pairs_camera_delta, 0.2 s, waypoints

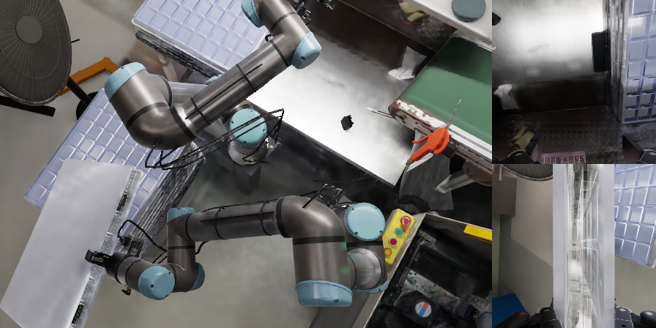R -432 268 1201, -73 -6 68, 62 38 69, 50. L 204 -488 1188, 31 -17 94, -78 -61 14, 88. Camera 1478, 0 -23 -97

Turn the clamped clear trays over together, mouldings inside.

R: position x=-50 y=-37 z=+88 rotation rx=+3.1 ry=-7.7 rz=+4.0 grip=-40
